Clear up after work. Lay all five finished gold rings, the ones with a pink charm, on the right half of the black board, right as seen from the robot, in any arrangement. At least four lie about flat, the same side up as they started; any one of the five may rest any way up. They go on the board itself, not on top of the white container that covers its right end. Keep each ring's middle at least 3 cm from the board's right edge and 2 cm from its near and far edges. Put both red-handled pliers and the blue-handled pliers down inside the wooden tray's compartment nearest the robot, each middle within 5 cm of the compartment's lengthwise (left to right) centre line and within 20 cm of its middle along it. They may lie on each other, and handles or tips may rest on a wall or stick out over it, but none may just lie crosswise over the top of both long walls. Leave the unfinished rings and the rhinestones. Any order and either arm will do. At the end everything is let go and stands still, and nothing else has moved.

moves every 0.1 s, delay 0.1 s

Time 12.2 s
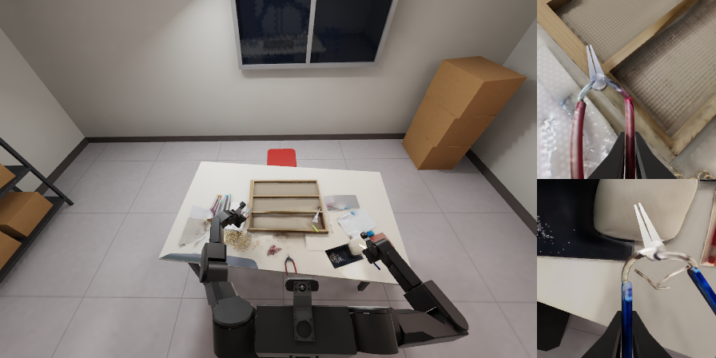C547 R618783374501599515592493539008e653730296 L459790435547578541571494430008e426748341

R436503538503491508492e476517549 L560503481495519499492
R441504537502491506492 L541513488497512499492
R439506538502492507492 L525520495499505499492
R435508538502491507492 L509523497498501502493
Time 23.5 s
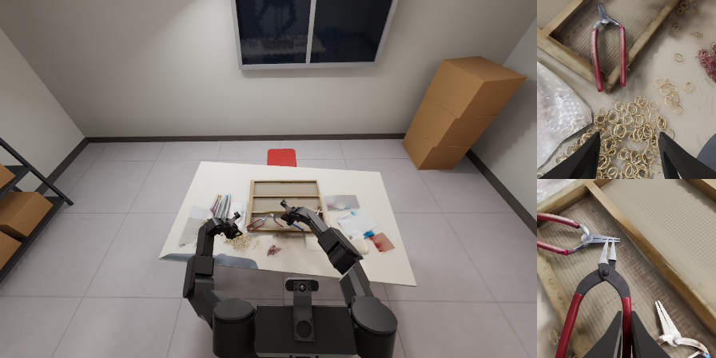C547 R512792439442574535560510579007e583737360 L452782411555579526555489417049e412749325

R506518505499501497493
R503500507
R499492505502499498493
R496492503502498499514
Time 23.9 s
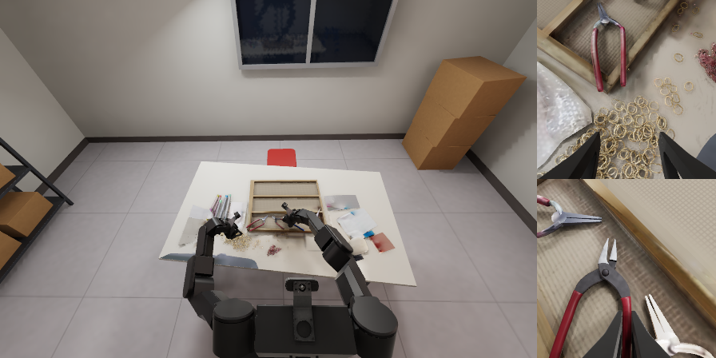C547 R514800440444576533562511578008e576734362 L452782411555579526555489417049e412749325

R495491503502498500507
R496491504503499500505
R496490505503499500500
R496491503502498500500
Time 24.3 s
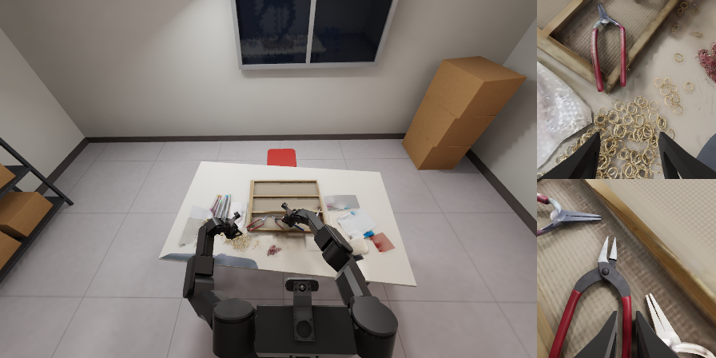C547 R514800440445577533562511578015e576734362 L452782411555579526555489417049e412749325

R497492503
R498494503
R498498500
R498500499
